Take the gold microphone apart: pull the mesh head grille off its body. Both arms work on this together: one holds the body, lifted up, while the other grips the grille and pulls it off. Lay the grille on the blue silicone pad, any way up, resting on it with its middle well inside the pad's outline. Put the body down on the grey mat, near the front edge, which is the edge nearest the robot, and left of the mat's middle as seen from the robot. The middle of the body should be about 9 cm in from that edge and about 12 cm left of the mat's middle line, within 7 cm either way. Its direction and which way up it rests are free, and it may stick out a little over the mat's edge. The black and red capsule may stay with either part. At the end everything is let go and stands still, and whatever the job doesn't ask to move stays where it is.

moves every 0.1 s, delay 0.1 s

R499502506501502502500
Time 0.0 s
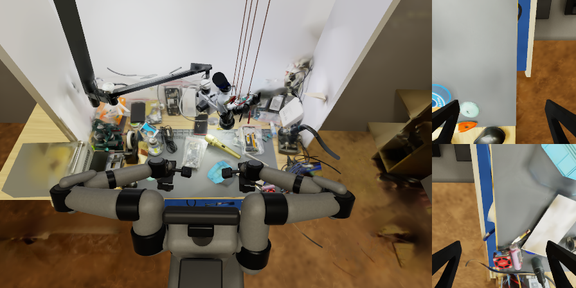C557 R538760368498600499499501600089e594673315 L451760368502600498499498400089e394674316

R500505509501504504500
R499510522504507508500
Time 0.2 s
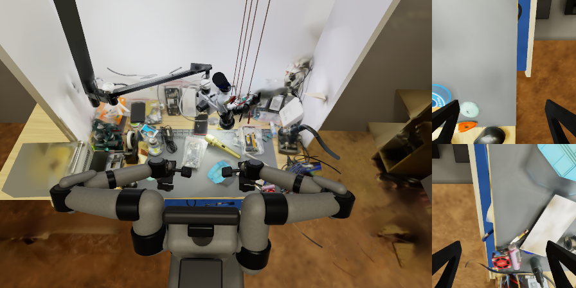C557 R538759371496600501502499600089e594674315 L451760368502600498499498400089e394674316

R497515529505510511500
R498518538506513514492e500516507
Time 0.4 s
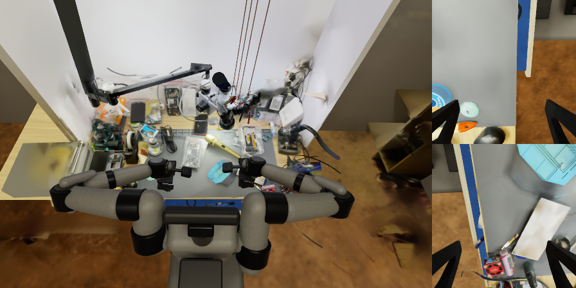C557 R537761378489599507509494599089e595677316 L451760368502600498499498400089e394674316

R495520541507514517492e499519508
R496518546508515517493
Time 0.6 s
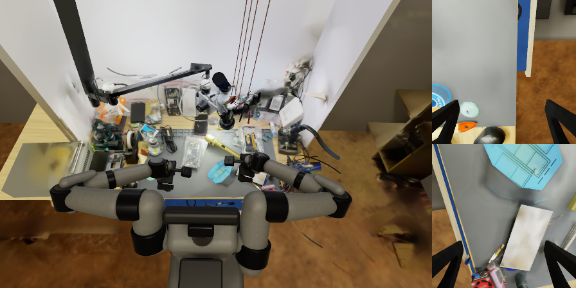C557 R536764387477596514519490598081e595681318 L451760368502600498499498400089e394674316

R495518546508515517500
R494522542507514517494
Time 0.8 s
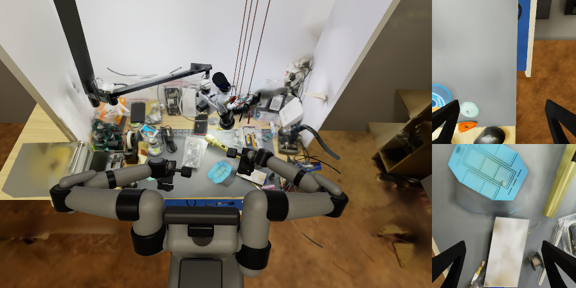C557 R535765398468591524530486594078e594686320 L451760368502600498499498400089e394674316

R494522542507514517500
R494520538506513515495
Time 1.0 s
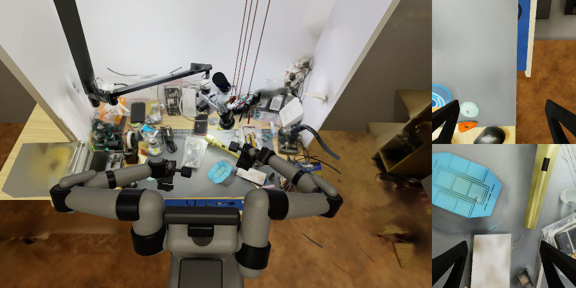C557 R534768408460585534541484590074e593693322 L451760368502600498499498400089e394674316

R494518533505512514500
R494514522503508510500
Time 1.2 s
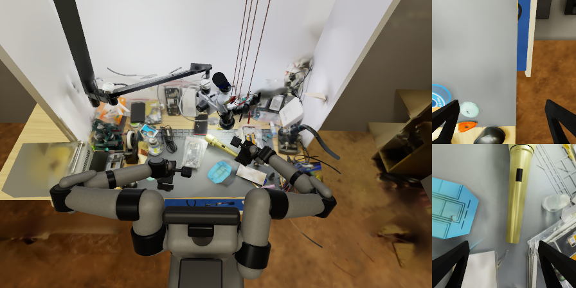C557 R533771416455579541550484585071e591699323 L451760368502600498499498400089e394674316

R497512513502506506500
R499507505501503503500
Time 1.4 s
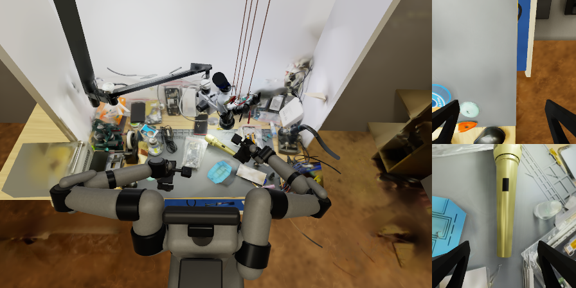C557 R532772420453576544553485583071e590703324 L451760368502600498499498400089e394674316

R501506500
R502505498
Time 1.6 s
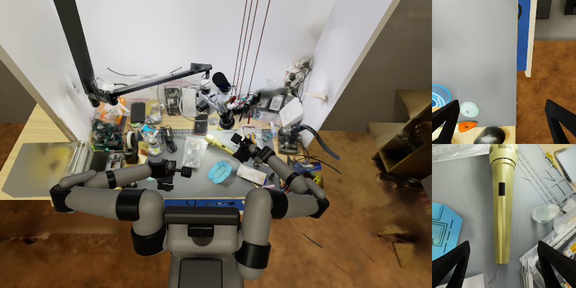C557 R532772420452576545554485583071e589704324 L451760368502600498499498400089e394674316

R502505498
R502505498
R502505498
R501504498
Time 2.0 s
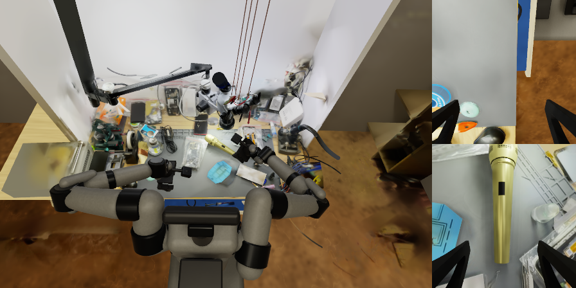C557 R532773420452576545554485583071e589704324 L451760368502600498499498400089e394674316

R501502499
hold
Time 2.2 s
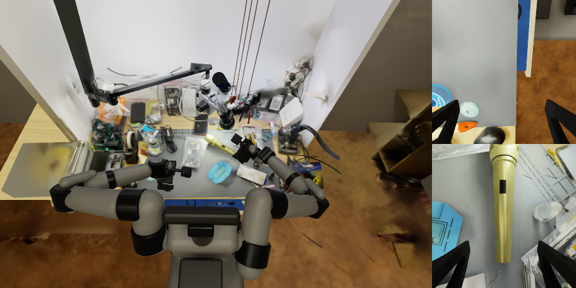C557 R532773420452576544554486583071e589704324 L451760368502600498499498400089e394674316

hold
R497506503499500501493
R494512506499500501493
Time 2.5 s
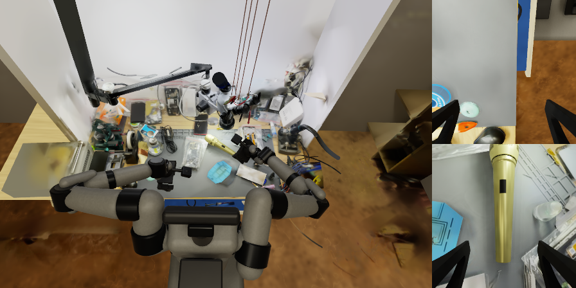C557 R532774420452576545555486582068e589705325 L451760368502600498499498400089e394674316

R486520510498500501486
R480526513498499502490
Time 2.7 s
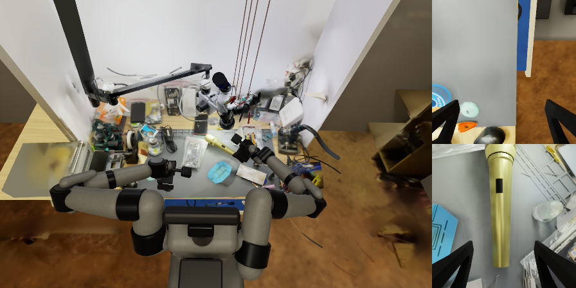C557 R531778423452576544556487582058e586708327 L451760368502600498499498400089e394674316

R479524512 Le504490502
R482520510 Le505488503
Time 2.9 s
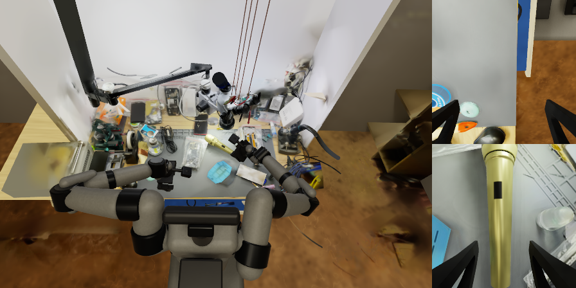C557 R527784425451576543556489582053e582712329 L451761367502600497499497400089e395673316

R487513508 L500498504
R491508505 L502498503
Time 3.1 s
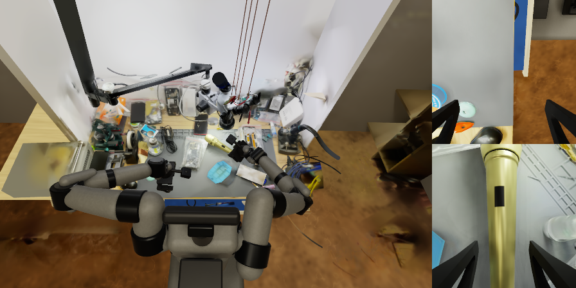C557 R525787427451576543556489582053e579715331 L451760368501600498499498400089e395671316

R495504502500499500460
R498501501499499499460
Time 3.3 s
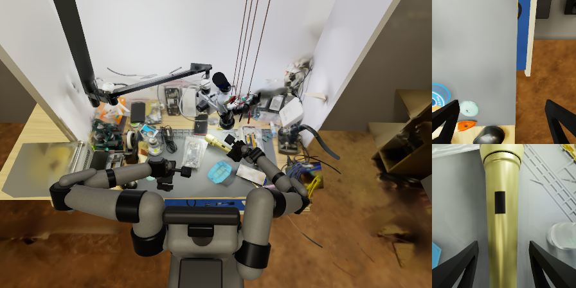C557 R524787428451575543556489582039e578716332 L451760368502600498499498400089e395671316

R500500500499499499461
R500500499500499499471
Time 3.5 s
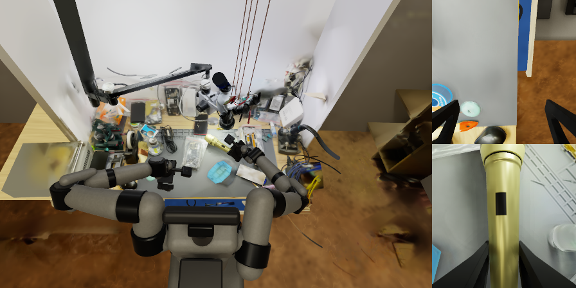C557 R523788428450575543556490582029e578716332 L451760368502600499499499400089e395671317

R500501499500499500471
R500500499500499499471
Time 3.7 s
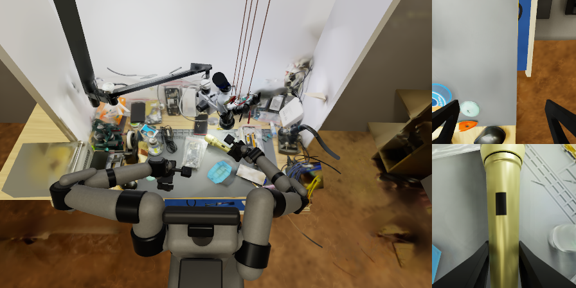C557 R523788428450576543556490583029e578716332 L451760368502600498499498400089e395671317

R501495497 L505500502500500498500
R501489495 L509500504500501497500
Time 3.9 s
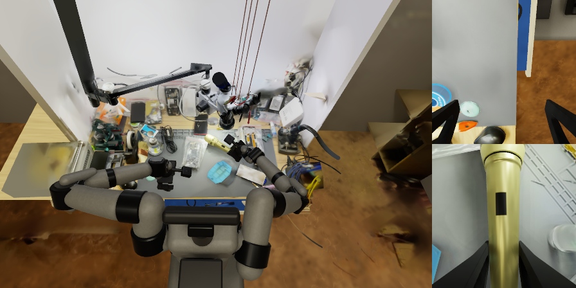C557 R524787428451576543555490583029e578715331 L452760368502600498499498400089e395671317

R505480490 L520498508499502494500e506499511
R505472486 L529497512499503491500e507501515
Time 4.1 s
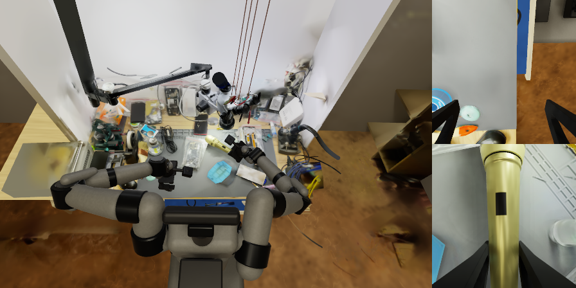C557 R525786424451577541555491583029e581714330 L455761369507600496498497400089e396671319

R513471482500498501490 L540494518500504488500
R521473479500496500490 L547495518499505485500
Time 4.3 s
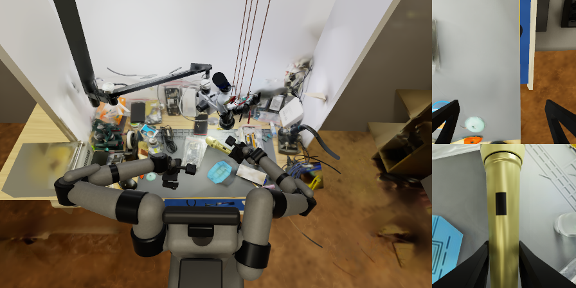C557 R526781420450577540554492584029e585710327 L463759372515599496495496400089e398673322

R532480469498493499490 L550496520499505484500
R535483462497491499490 L551498517498505484500
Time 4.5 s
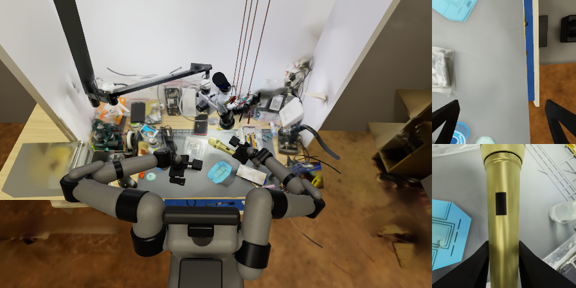C557 R532777415449578537550492586029e590703323 L473758376526597495491497400089e399677326

R538485459497491499490 L552497518498505484500
R539485459497491499490 L552497517497505484500
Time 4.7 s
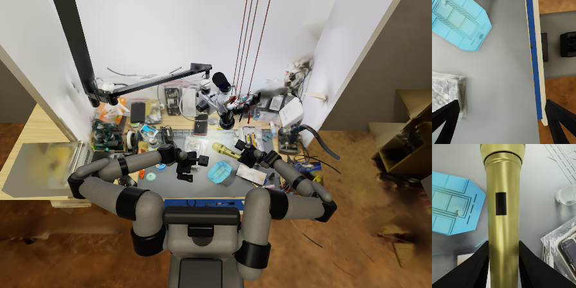C557 R540774406447579531544494590029e595695317 L483757380536593493487498401089e402682331

R538487457496490499490 L552497517497505484494
R537488457496490499490 L553497515497506484494
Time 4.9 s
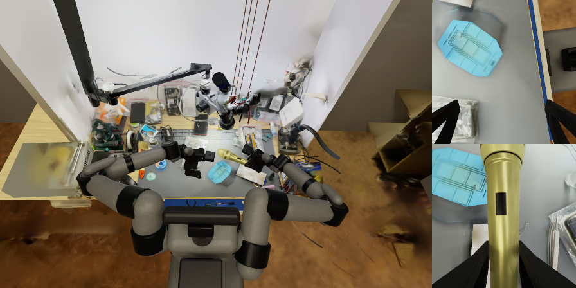C557 R548772397446580525537496593029e598687312 L493757385546588491484498401086e405687335

R532489463497492500490 L552496515497506484495
R526490469497494500490 L551495515497505484500
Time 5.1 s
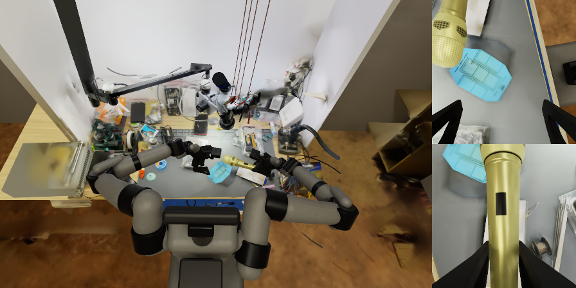C557 R555769390445581520531498595029e600680307 L504756388555582488479499402082e410693339

R516493478498496500490 L543496513497504486500
R508494485499497501490 L537497509498504489500
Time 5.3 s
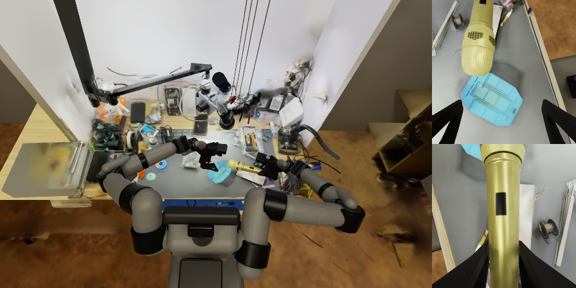C557 R560768385446583517528499596029e600675305 L513755392563576485477500403082e414698342

R500496493 L525498506498503493500
R497497498 L517497505499502495500
